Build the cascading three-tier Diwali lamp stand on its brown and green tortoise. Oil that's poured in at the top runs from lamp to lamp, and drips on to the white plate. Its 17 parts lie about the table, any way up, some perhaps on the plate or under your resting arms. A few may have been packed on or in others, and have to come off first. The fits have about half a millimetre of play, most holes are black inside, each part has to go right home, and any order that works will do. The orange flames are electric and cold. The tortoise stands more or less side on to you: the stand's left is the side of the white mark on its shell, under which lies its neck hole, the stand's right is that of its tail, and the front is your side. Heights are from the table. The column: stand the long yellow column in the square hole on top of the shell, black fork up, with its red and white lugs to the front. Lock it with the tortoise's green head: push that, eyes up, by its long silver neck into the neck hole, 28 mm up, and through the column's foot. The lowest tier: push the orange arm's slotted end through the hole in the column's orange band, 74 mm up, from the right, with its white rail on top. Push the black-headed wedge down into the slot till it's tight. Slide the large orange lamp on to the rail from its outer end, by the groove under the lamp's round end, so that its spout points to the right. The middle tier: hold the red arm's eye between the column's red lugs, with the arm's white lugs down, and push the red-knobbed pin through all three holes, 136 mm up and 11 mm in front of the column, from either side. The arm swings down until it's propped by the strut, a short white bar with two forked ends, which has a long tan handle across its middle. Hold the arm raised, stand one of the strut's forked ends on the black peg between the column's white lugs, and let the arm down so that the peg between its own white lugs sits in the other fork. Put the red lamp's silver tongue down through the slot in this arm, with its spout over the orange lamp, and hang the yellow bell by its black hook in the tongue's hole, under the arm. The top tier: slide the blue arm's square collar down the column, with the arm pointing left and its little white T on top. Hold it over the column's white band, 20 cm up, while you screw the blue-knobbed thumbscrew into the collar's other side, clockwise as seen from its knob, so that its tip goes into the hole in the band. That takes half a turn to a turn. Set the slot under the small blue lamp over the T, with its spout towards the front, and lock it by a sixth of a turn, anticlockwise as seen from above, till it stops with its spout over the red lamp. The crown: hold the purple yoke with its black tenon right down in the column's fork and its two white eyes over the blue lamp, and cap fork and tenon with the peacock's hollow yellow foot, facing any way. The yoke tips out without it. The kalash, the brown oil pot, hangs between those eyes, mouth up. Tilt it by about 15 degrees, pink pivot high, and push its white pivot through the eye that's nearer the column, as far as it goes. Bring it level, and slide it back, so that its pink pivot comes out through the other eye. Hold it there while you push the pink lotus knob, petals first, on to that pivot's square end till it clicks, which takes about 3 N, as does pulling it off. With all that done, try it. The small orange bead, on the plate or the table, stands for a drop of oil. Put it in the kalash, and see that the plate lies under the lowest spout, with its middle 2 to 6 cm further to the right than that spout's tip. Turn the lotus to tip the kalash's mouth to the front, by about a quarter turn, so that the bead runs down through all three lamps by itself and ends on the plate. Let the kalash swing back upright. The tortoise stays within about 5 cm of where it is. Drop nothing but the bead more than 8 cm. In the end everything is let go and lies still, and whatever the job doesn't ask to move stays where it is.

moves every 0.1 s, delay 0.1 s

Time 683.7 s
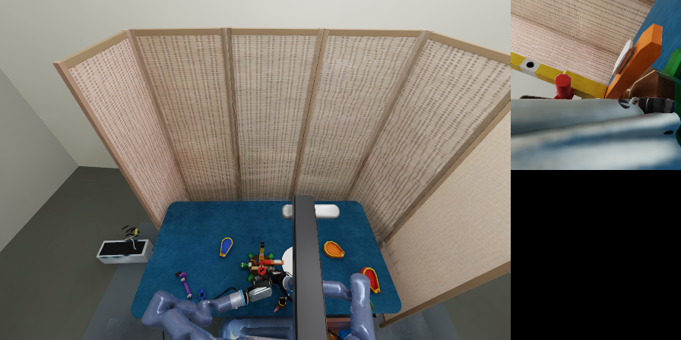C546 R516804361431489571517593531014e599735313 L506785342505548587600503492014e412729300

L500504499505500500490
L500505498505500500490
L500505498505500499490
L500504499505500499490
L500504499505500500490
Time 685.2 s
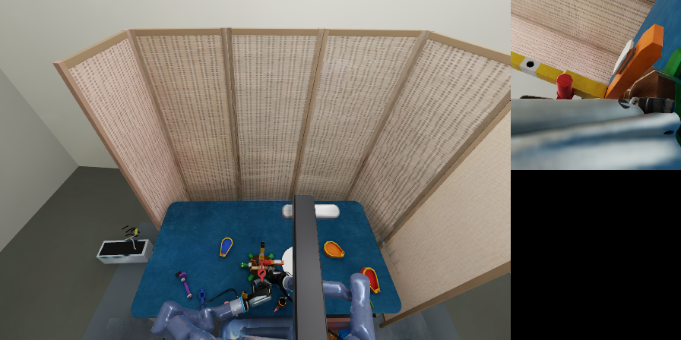C546 R516804361431489571517593531014e599735313 L506791341506524597600505493014e417742295

hold
hold
L500501499501500500490
L500502499502500500490
L500503500503500500490
L500503500503500500490
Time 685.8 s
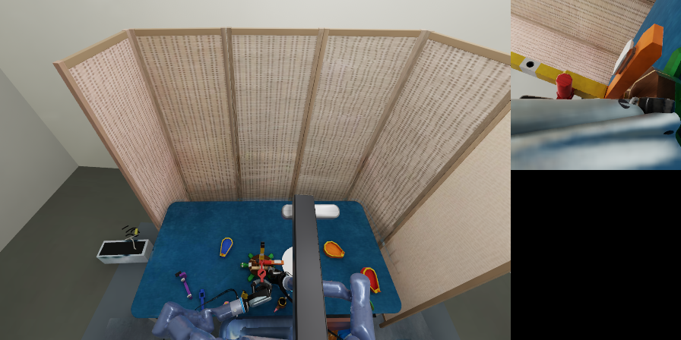C546 R516804361431489571517593531014e599735313 L506792340506522597600505493014e418743295

hold
hold
hold
hold
R500499500500500500517 L500500500500500500516
R500499500500500500517 L500500500500500500516
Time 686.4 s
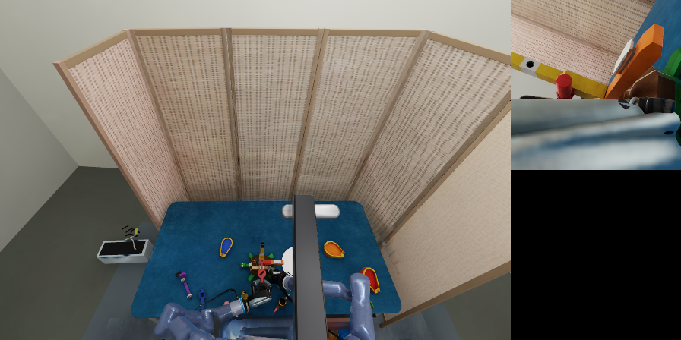C546 R516804361431489571517593531014e599735313 L506792340506520598600505493014e419744294

R500500500500500500513 L500500500500500500512
L499500500
R504499499 L498497494
R508498497 L497494488
R514498495 L497486479499499499500
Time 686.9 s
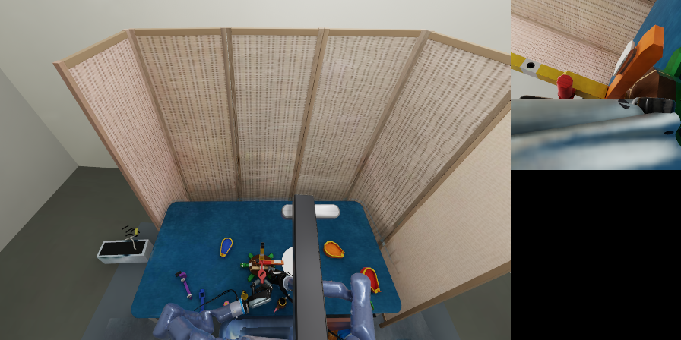C546 R517804361430489571517593532021e600735312 L505791339506520598600505493020e418744293

R518498494 L496480474
R514499496 L496486483498499499500
R516500495 L490493495496496493536
R520499492 L485493500494492487536
R516500495 L484492500493491483520
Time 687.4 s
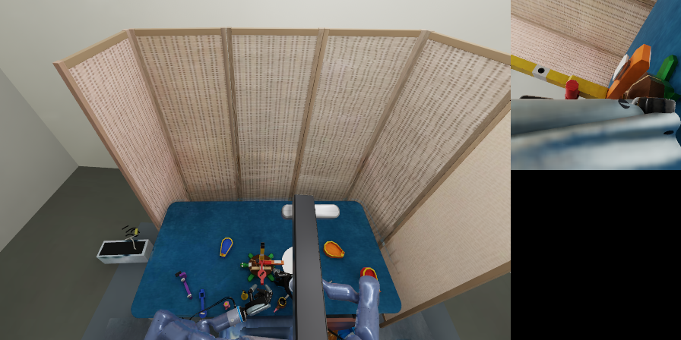C546 R525803358430489571517593531021e606733310 L502785331503523597600497498043e413742287

R505500498 L484492500493491483505
L483492501494491483500
L481493501493491483500
L480495501493490484500
L479495501493490484500
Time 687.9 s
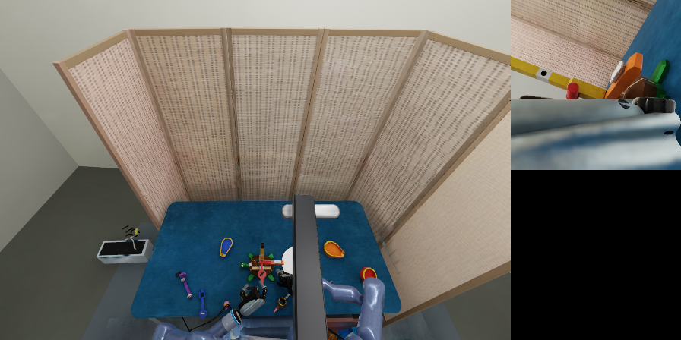C546 R527803357431489571518593532021e609733308 L495781331497534594595471513052e415748279

L479496500493491483500
L478497500494491483500
L477498500494491484500
L477499500493490484500
L476500500493490484500
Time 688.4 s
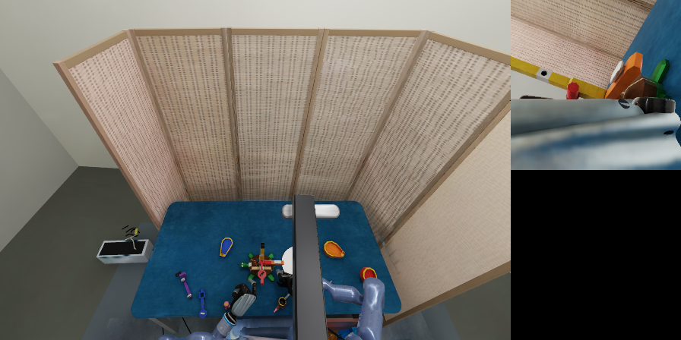C546 R527803357431489571518593531021e609733308 L483779331495547588577446534052e418753270

L476501499493491483500
L475503498493491484500
L475504498493490484500
L476504497493490484500
L476505497493490484500
